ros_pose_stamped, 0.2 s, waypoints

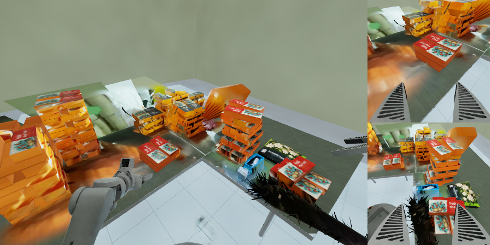R 329 -574 415, 59 37 -72, 53 -85 0, 119. L 413 261 162, 75 0 -66, -1 -100 -1, 119. Base. Camera -113 26 781, 86 0 -50, 0 -100 0
right_pose: {position: {x: 0.3292, y: -0.5741, z: 0.4149}, orientation: {x: -0.891, y: -0.258, z: -0.359, w: 0.102}}
right_gripper: {position: 0.1190}
left_pose: {position: {x: 0.4128, y: 0.2614, z: 0.1618}, orientation: {x: -0.910, y: 0.006, z: -0.415, w: 0.004}}
left_gripper: {position: 0.1189}
base: {forward: 0.0000, left: 0.0000, turn_left: 0.000}

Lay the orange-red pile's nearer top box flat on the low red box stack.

right_pose: {position: {x: 0.3291, y: -0.5741, z: 0.4148}, orientation: {x: -0.890, y: -0.256, z: -0.362, w: 0.101}}
left_pose: {position: {x: 0.4125, y: 0.2613, z: 0.1617}, orientation: {x: -0.910, y: 0.006, z: -0.415, w: 0.004}}
base: {forward: 0.0169, left: -0.0070, turn_left: 0.038}
